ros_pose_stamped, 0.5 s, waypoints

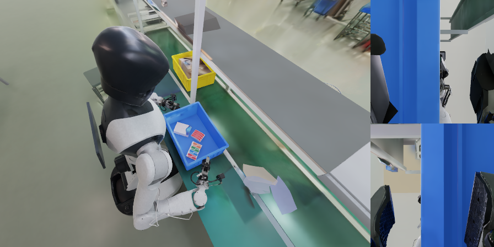R 310 -265 159, 71 71 -1, 0 -1 -100, 49. L 331 230 160, 64 -77 0, 0 0 100, 51. Camera 50 -426 1054, 25 46 -85, 88 -47 0
right_pose: {position: {x: 0.3099, y: -0.2645, z: 0.1586}, orientation: {x: -0.656, y: 0.270, z: -0.270, w: 0.651}}
right_gripper: {position: 0.0485}
left_pose: {position: {x: 0.3311, y: 0.2296, z: 0.1600}, orientation: {x: 0.665, y: 0.239, z: 0.238, w: 0.667}}
left_gripper: {position: 0.0510}

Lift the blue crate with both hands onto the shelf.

right_pose: {position: {x: 0.3214, y: -0.2554, z: 0.1593}, orientation: {x: -0.655, y: 0.271, z: -0.271, w: 0.651}}
right_gripper: {position: 0.0438}
left_pose: {position: {x: 0.3408, y: 0.2187, z: 0.1599}, orientation: {x: 0.665, y: 0.239, z: 0.238, w: 0.666}}
left_gripper: {position: 0.0456}
